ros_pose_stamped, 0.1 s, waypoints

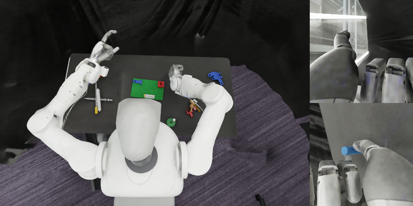R 579 -241 55, 47 -56 -68, -81 -59 -8, 12, tips -34 -89 192, -34 -107 192, -17 -77 100, 3 -78 93, 23 -84 83. L 562 124 427, 17 -96 21, 97 13 -20, 96, tips -58 44 200, -61 158 197, -20 75 101, 1 77 96, 18 80 85. Camera -9 -42 1240, 30 -2 -95, -2 -100 1
right_pose: {position: {x: 0.5792, y: -0.2407, z: 0.0553}, orientation: {x: 0.810, y: -0.431, z: 0.370, w: 0.146}}
right_gripper: {position: 0.0121}
right_thumb: {thumb_x: -0.0345, thumb_y: -0.0885, thumb_z: 0.1922}
right_index: {index_x: -0.0339, index_y: -0.1075, index_z: 0.1923}
right_middle: {middle_x: -0.0172, middle_y: -0.0773, middle_z: 0.0998}
right_ring: {ring_x: 0.0027, ring_y: -0.0784, ring_z: 0.0932}
right_little: {little_x: 0.0226, little_y: -0.0837, little_z: 0.0834}
left_pose: {position: {x: 0.5616, y: 0.1238, z: 0.4270}, orientation: {x: 0.351, y: 0.520, z: -0.558, w: 0.543}}
left_gripper: {position: 0.0960}
left_thumb: {thumb_x: -0.0577, thumb_y: 0.0439, thumb_z: 0.2000}
left_index: {index_x: -0.0612, index_y: 0.1577, index_z: 0.1970}
left_middle: {middle_x: -0.0196, middle_y: 0.0749, middle_z: 0.1006}
left_ring: {ring_x: 0.0008, ring_y: 0.0770, ring_z: 0.0957}
left_little: {little_x: 0.0180, little_y: 0.0804, little_z: 0.0853}

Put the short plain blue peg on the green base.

right_pose: {position: {x: 0.5704, y: -0.2284, z: 0.0581}, orientation: {x: 0.811, y: -0.459, z: 0.340, w: 0.125}}
right_gripper: {position: 0.0000}
left_pose: {position: {x: 0.5611, y: 0.1238, z: 0.4267}, orientation: {x: 0.346, y: 0.523, z: -0.558, w: 0.544}}
